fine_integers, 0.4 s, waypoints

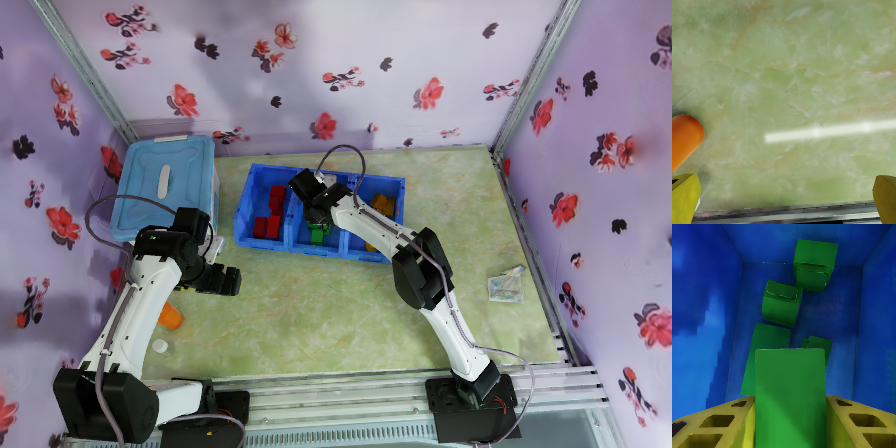R 468 15 96, 52 3 -85, -7 -99 -8, 31. L 240 275 163, 13 0 -99, -14 -99 -2, 87. Camera -105 -3 953, 53 -2 -85, -6 -100 -2
46779,1467,9637,-29687,1426,-8381,3110,23988,27451,16302,-31134,2256,-2094,8738

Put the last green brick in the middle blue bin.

46724,2966,10416,-29174,1111,-8154,0,23410,27574,16440,-31107,2275,-1953,8764
